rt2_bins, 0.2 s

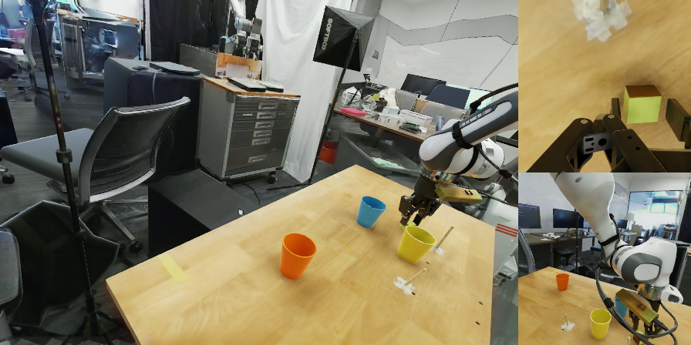R 596 -327 34, -2 1 -100, 40 92 0, 48. Camera 374 538 452, 69 -57 -44, -56 -81 19

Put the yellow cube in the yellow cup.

0 128 128 128 128 128 129 113
